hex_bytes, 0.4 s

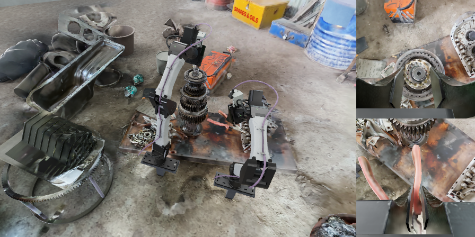R 272 730 717, -42 60 68, 86 1 52, 13. L 103 548 964, 40 50 77, 88 1 -47, 45. Camera 1095, 1 72 70, 100 -1 0

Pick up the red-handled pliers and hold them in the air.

7FF8047FE800800800FFF80A7F980180181A7F6A73
